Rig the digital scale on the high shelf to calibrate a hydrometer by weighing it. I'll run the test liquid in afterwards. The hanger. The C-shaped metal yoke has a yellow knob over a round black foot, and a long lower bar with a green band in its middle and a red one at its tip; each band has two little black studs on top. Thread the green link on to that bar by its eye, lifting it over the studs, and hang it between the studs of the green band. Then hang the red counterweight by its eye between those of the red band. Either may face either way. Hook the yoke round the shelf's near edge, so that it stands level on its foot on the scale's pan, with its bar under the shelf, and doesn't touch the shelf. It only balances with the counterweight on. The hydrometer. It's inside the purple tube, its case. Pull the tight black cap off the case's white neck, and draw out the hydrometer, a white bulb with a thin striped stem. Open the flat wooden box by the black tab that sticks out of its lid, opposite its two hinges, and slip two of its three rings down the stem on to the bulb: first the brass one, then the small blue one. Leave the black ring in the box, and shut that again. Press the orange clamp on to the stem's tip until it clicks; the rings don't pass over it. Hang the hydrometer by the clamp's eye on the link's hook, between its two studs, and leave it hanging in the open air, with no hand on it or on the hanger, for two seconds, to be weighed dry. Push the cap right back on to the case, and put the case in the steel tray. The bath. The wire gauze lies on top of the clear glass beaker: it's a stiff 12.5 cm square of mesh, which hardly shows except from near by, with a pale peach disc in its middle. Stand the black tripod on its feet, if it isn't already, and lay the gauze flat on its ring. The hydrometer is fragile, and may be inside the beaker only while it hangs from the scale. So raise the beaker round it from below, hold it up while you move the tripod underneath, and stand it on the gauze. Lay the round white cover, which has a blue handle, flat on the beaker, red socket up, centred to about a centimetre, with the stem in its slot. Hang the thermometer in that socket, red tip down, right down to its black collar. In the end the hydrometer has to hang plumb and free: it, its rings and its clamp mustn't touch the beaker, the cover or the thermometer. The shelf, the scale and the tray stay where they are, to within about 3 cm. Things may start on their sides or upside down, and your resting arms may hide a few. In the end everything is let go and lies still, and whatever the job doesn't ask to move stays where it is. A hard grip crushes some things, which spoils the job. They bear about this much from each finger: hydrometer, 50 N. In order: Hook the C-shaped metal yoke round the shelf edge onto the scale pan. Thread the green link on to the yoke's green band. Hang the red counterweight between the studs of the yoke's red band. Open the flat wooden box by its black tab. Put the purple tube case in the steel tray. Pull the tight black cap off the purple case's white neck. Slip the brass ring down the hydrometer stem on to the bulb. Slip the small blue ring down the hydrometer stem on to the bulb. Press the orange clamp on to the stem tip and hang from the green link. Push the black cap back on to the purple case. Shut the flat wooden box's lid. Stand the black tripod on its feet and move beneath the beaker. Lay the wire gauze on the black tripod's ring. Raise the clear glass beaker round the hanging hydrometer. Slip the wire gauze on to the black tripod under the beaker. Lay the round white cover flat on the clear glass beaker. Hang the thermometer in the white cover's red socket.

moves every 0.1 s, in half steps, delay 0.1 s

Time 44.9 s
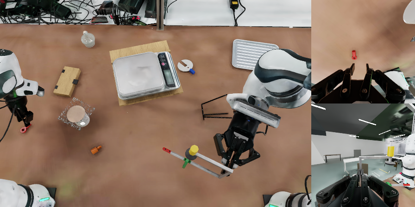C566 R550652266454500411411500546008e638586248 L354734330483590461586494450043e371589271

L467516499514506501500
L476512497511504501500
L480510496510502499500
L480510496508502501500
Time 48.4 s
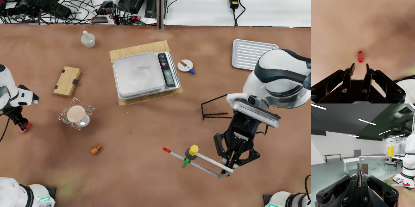C566 R550652266454500411411500546008e638586247 L345743329480594473583502444043e369589272

L489544493499498498500
L490540495
L490536495
L490532495
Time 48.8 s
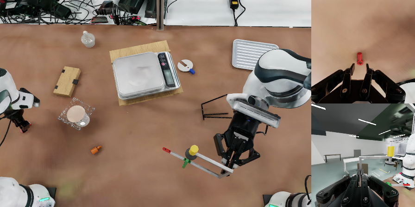C566 R550652266454500411411500546008e638586247 L344747328480594473583501444043e368590275

L489532496
L490528495
L490526495
L492526497
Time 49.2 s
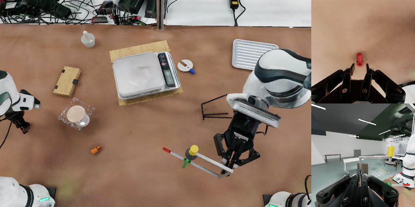C566 R550652266454500411411500546008e638586247 L344750327480594473583501444043e367591278

L492522497
L493518498
L493516498
L492514499
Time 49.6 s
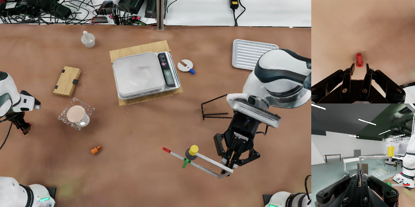C566 R550652266454500411411500546008e638586247 L344751327481594473583501444043e367591279

L492514499
L492514499
L493514501
L493514501
L494514500
L494512502
L494510502
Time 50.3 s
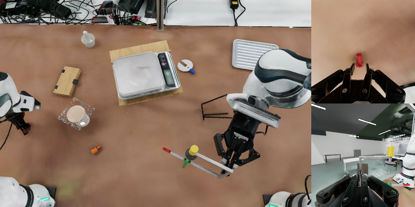C566 R550652266454500411411500546008e638586247 L343752326481594473583501444043e367592279

L494508502
L494508502
L494508502
L494508502
L494508502
L495508504
L495506504
L497504505
L498502507
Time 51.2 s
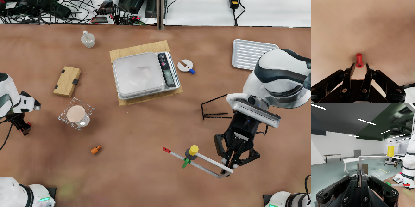C566 R550652266454500411411500546008e638586247 L343753326481594472583501445043e367592280

L498500507
L500500506
L498500504
L498500504
L498500504
L498500504
L498500504
L498500504
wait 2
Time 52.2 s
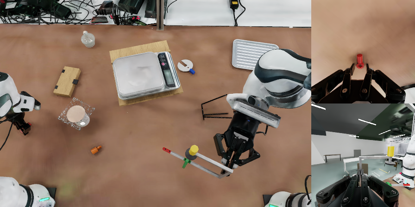C566 R550652266454500411411500546008e638586247 L343753327481594472583501445043e367592281

hold
hold
hold
L502498499500500500460
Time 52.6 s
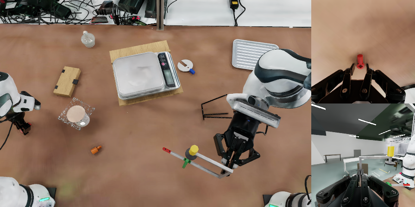C566 R550652266454500411411500546008e638586247 L343753327481594472583501445043e366593281

L502498499500500500460
L502498499500500500460
L502498499500500500474
L502498499500500500474
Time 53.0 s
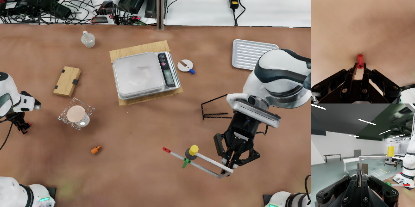C566 R550652266454500411411500546008e638586247 L343753327481594472583501445026e366593281

L502498499500500500474
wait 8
L502490499
L502484499
L502454499
L502424499
L504382499
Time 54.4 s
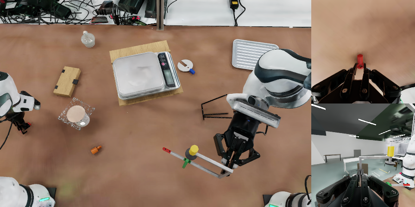C566 R550652266454500411411500546008e638586247 L342752327480594472583501445026e367592279

L510352499
L535346494495498494490
L553352489489494491490
L581386484482488489490
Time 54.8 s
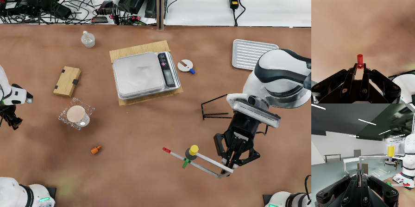C566 R550652266454500411411500546008e638586247 L342734327479593469585502447026e369587265

L595418482478486487490
L598448485476486487490
L599462487473482486490
L600468488471478488490
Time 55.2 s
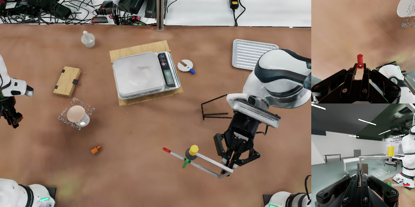C566 R550652266454500411411500546008e638586247 L351721323484591461588495453026e372586255

L600470491471478488490
L601470492468476488490
L604470493468476488490
L603470494468476488490
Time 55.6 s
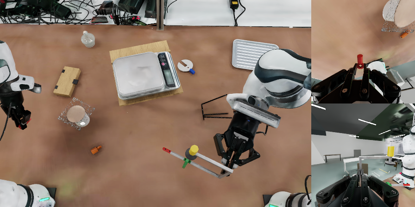C566 R550652266454500411411500546008e638586247 L364716319493585448592486463026e373586258

L604470495468476488490
L607468496468476488490
L605468494470478486490
L607468496470478486490
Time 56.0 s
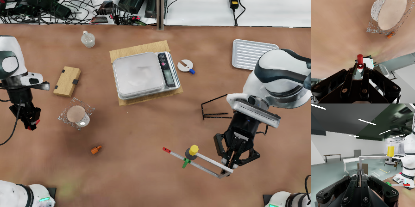C566 R550652266454500411411500546008e638586247 L379710316504576435595477479026e374587265

L608466494470476486490
L605466494468476488490
L607466493468476488490
L608464494467476486490
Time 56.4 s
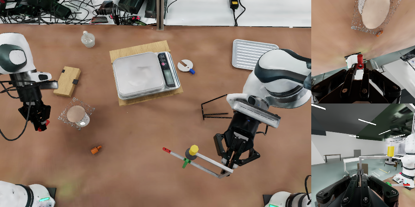C566 R550652266454500411411500546008e638586247 L392705313515565426596471494026e375588270

L607466496470476486490
L607464496470476486490
L608464494470476486490
L605462494470478486490
